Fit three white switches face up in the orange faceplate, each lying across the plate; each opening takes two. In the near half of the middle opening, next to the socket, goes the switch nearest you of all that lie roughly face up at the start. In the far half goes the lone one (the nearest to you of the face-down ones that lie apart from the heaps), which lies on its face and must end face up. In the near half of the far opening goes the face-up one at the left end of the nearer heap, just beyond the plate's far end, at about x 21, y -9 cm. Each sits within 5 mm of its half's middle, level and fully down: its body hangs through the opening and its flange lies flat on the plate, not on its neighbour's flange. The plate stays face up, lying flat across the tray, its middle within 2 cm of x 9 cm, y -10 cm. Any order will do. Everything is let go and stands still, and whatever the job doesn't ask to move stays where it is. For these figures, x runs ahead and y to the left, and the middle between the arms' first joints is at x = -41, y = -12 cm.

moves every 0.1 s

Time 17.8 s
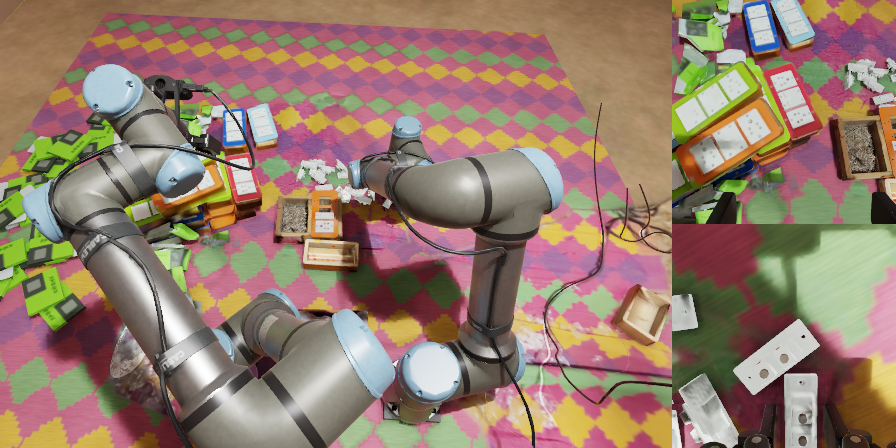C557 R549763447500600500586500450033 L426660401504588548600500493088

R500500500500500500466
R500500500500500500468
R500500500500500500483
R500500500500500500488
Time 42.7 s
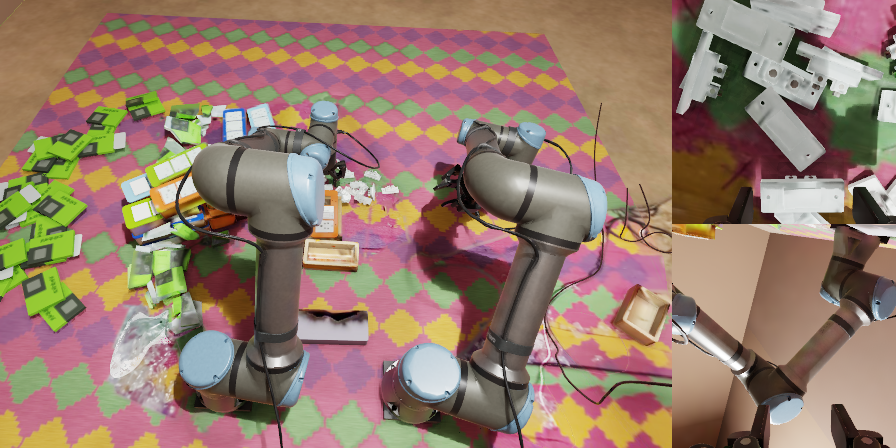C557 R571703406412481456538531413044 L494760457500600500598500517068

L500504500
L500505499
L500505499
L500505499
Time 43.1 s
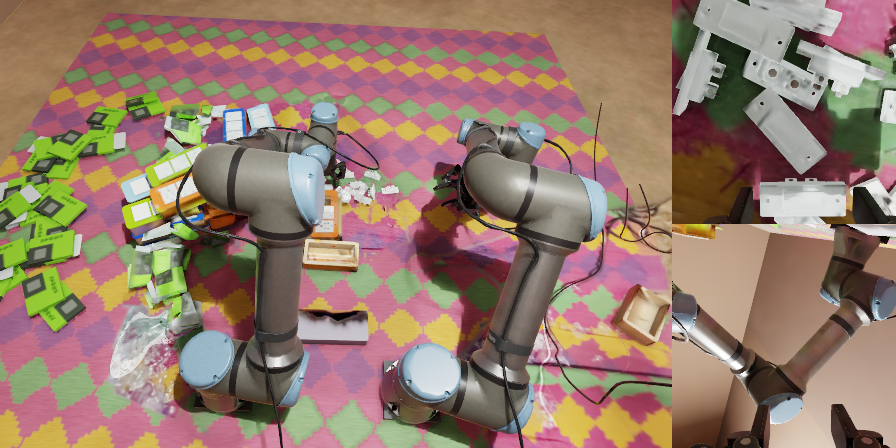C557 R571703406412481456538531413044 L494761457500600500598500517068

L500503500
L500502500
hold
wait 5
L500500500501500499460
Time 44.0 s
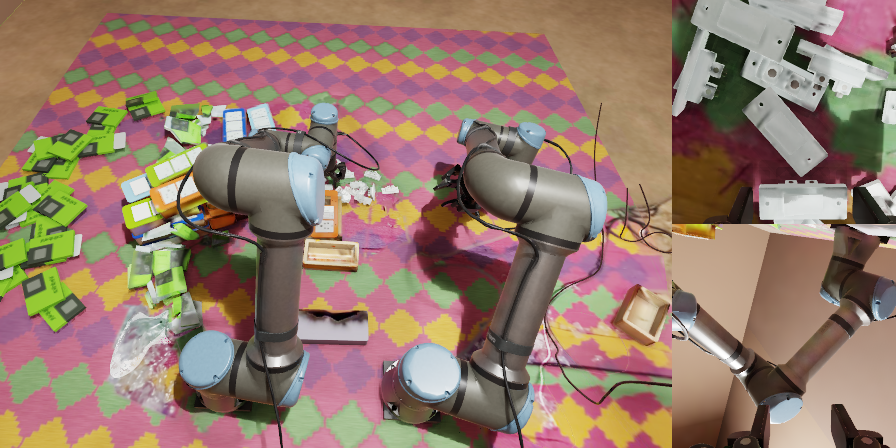C557 R571703406412481456538531413044 L494761457500600500598500517068

L500500500501500499460
L500500499500500500460
L500499500500500500460
L500499500500500500460
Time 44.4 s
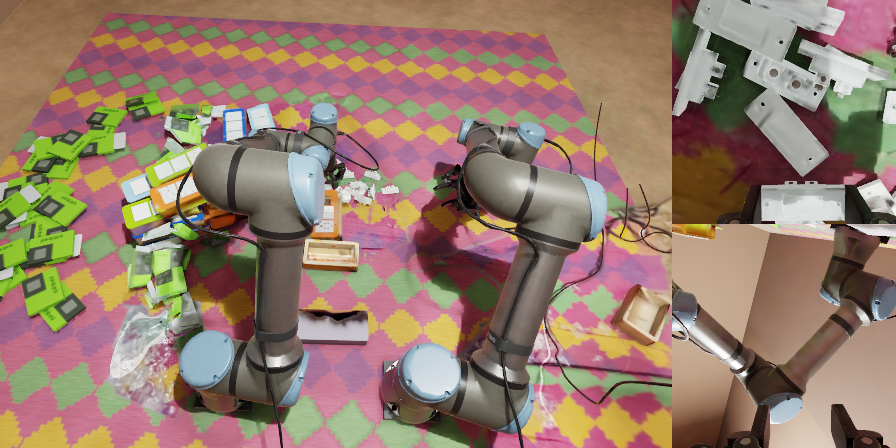C557 R571703406412481456538531413044 L494761457500600500598500517056

L501500500500500500460
L500493500
L500487501
L500483500
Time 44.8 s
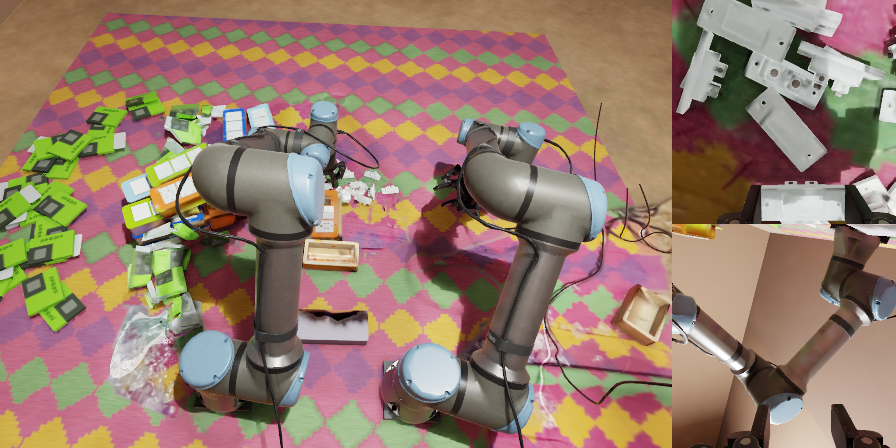C557 R571703406412481456538531413044 L494759457500600500598501517056

L500482500
L500483500
L501483500
L501483500
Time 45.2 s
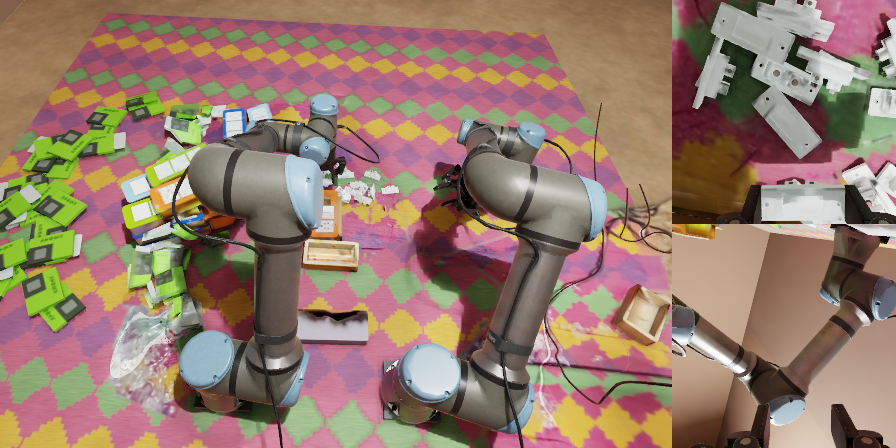C557 R571703406412481456538531413044 L494754457500600500598501517056

L501482500
L501482500
L501482501
L500488500
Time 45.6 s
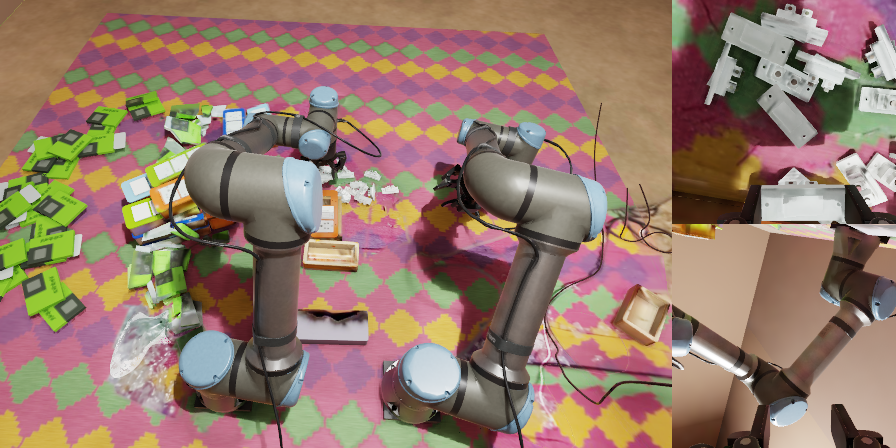C557 R571703406412481456538531413044 L494747457500600500598500517056

L500495500
L500499500
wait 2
L502498487501503499490
L504494458501510499490
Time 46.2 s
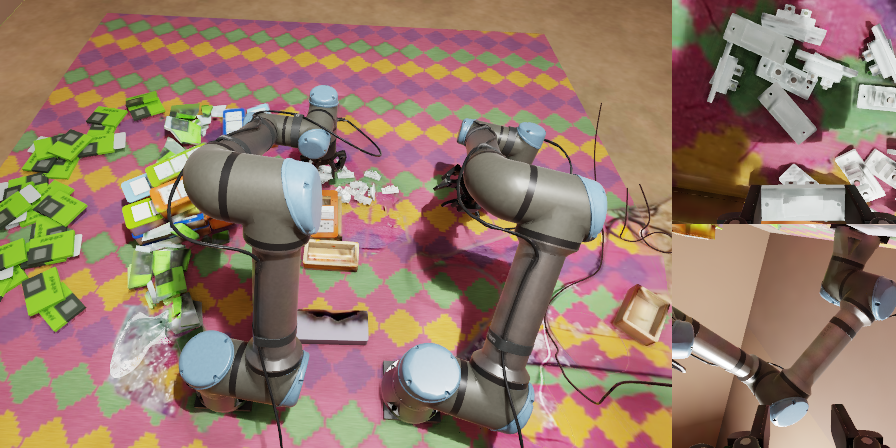C557 R571703406412481456537531413044 L494746454500600500599500515056

L506492431501517499490
L505492435500516500490
L503497465500509500490
L501499491
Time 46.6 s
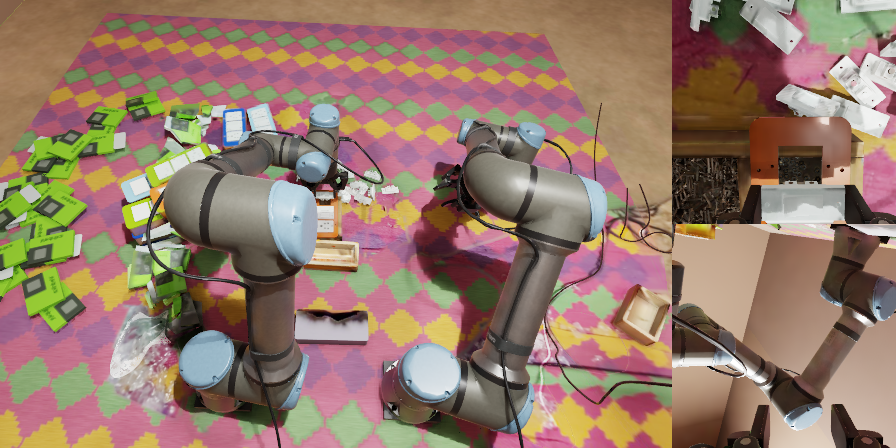C557 R571703406412481456537531413044 L495744436500600501600500500056

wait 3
L500504499
L500507499
L500509500
L500508500
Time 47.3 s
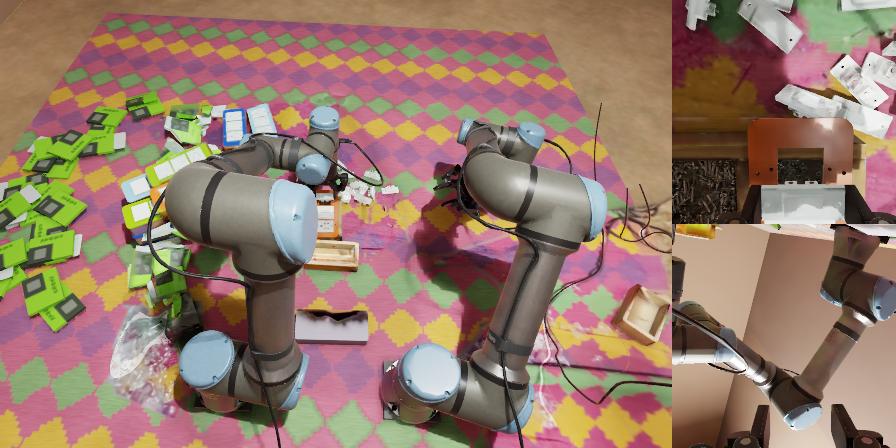C557 R571703406412481456537531413044 L495746436501600501600499499056

L500507500
L500506500
L500506500
L500506500
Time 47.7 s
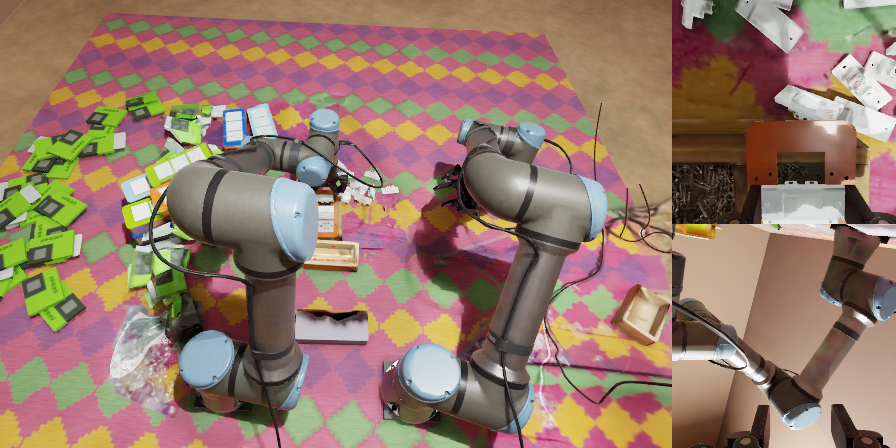C557 R571703406412481456537531413044 L495748436501600501600499499056

L500506500
L500505500
L500505500
L500504500
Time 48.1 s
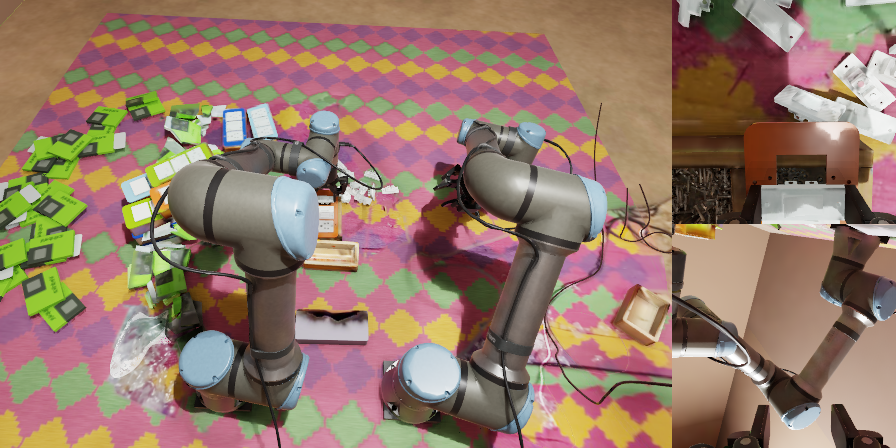C557 R571703406412481456537531413044 L495749436501600501600499499056

L500504500
L500504500
L500504499
L500504500
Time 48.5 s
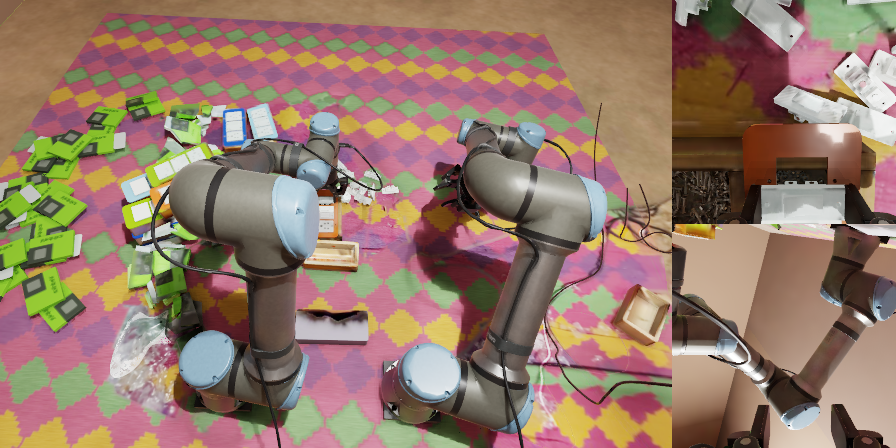C557 R571703406412481456537531413044 L495751436501600501600499499056

L500503500
L500503500
L500503500
L500504500
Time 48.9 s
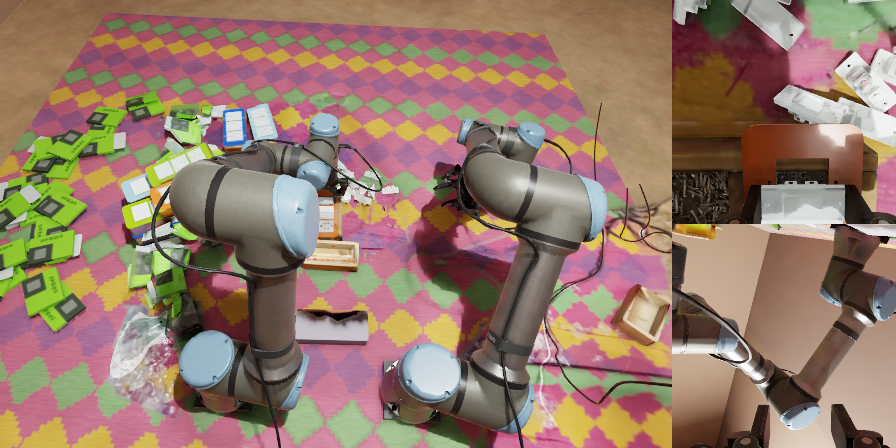C557 R571703406412481456537531413044 L495751436501600501600499499056

L500504500
L500504500
L500503500
hold
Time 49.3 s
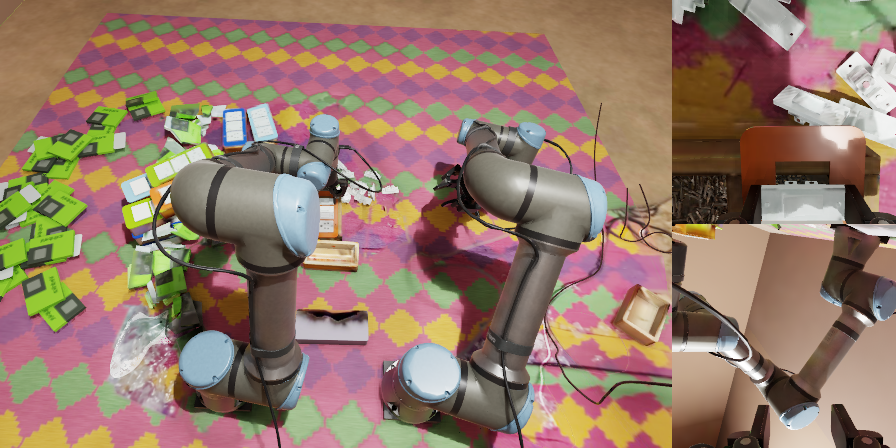C557 R571703406412481456537531413044 L495752436501600501600499499056

hold
hold
L500500500500500500514
L500500500500500500512
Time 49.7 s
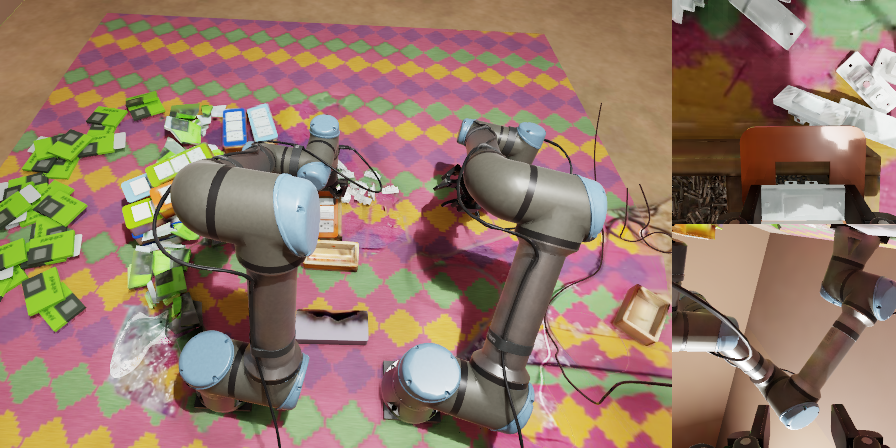C557 R571703406412481456537531413044 L495752436501600501600499499059

L500500500500500500512
L500500500500500500506
L500494500
L500488500
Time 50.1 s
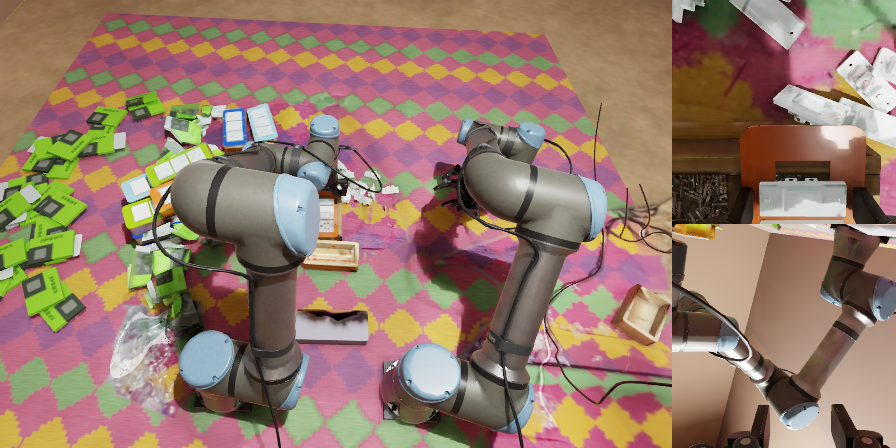C557 R571703406412481456537531413044 L495752436500600500600500499068

L500488500
L500493501
L500498501
hold
hold
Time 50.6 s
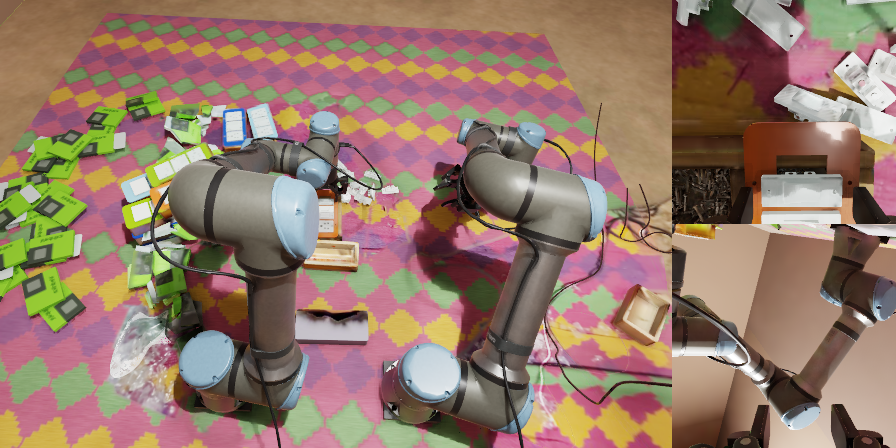C557 R571703406412481456537531413044 L495750436500600501600500499068

hold
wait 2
L501482494
L501443478
L501409461
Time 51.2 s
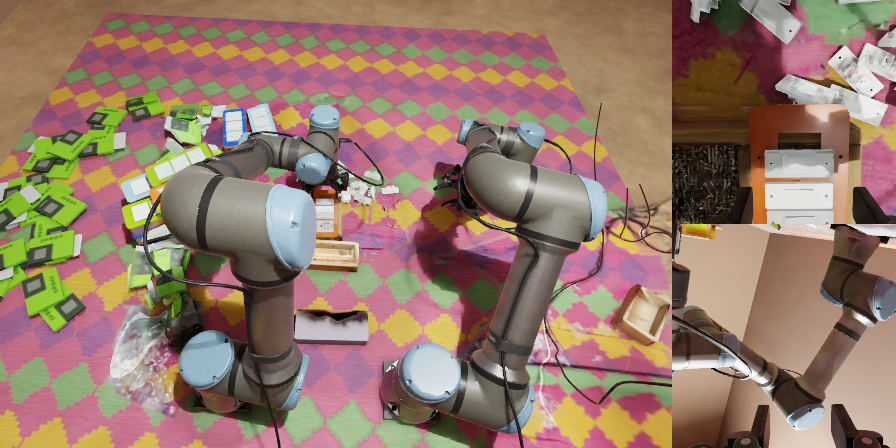C557 R571703406412481456537531413044 L495738431500600500600500499068

L500416460
L500455477
L500489493
hold
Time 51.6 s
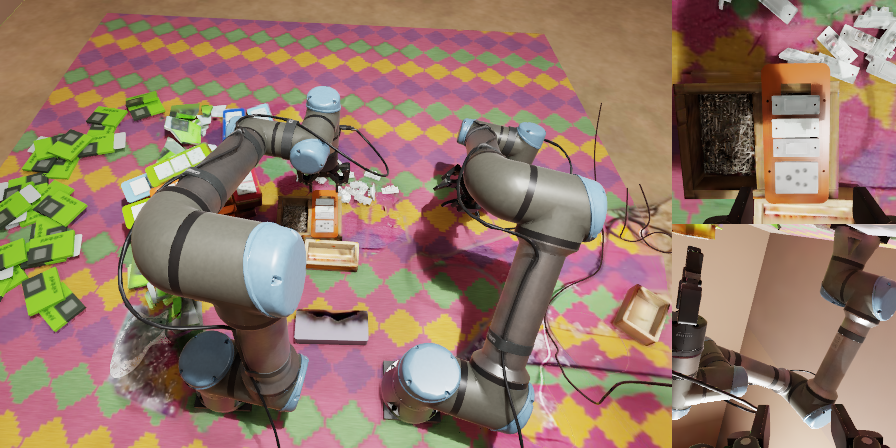C557 R571703406412481456537531413044 L495721423501600501600499499068

hold
hold
hold
hold
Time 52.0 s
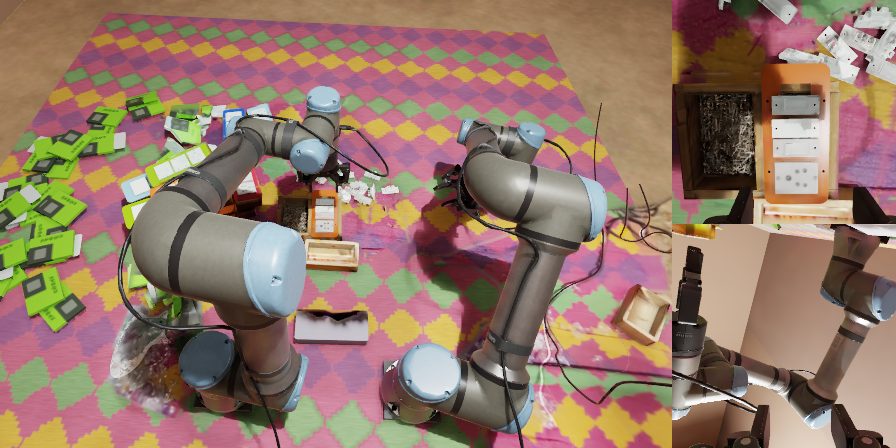C557 R571703406412481456537531413044 L495722423501600501600499499068

hold
hold
hold
hold
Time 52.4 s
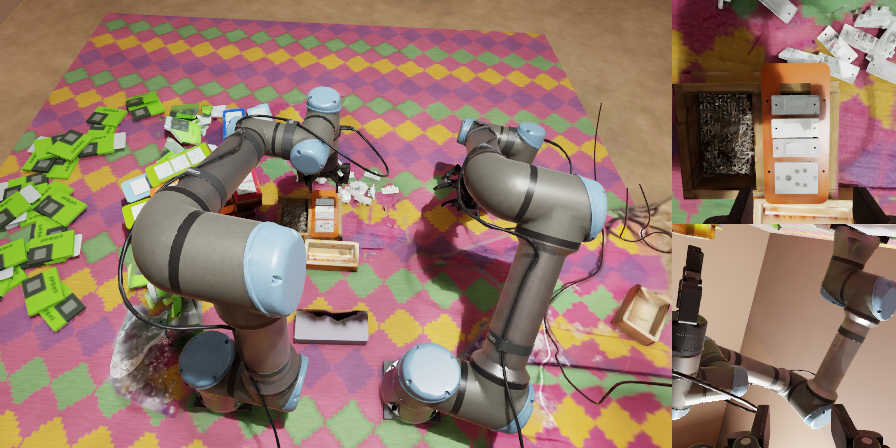C557 R571703406412481456537531413044 L495722423501600501600499499068

hold
hold
hold
hold
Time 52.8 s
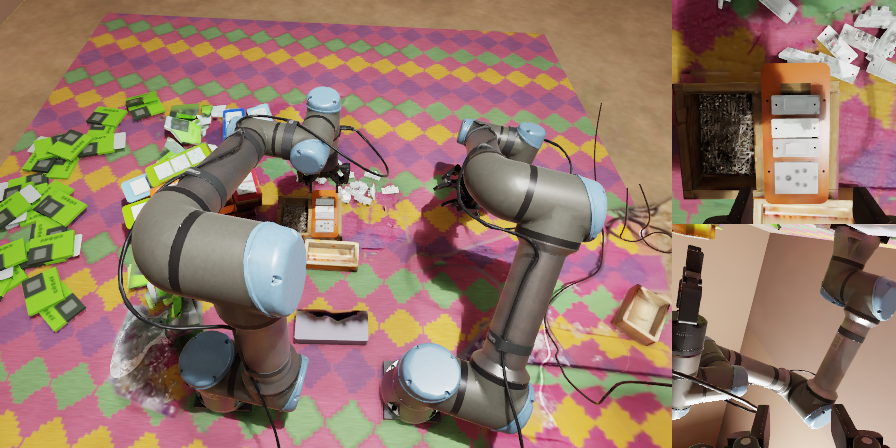C557 R571703406412481456537531413044 L495722423501600501600499499068

done
